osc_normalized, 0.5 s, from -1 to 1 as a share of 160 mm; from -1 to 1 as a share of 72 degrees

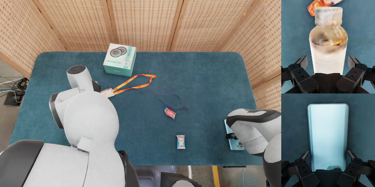R 306 -525 13, -1 -1 -100, 12 -99 0, 72. L 343 252 42, -31 0 -95, 3 -100 -1, 85. Camera 166 -19 859, 37 3 -93, 10 -99 1

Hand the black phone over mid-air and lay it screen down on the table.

[0.004, 0.003, 0.007, 0.001, -0.003, 0.000, -0.43, 0.002, 0.002, -0.001, 0.000, 0.000, 0.000, -0.95]
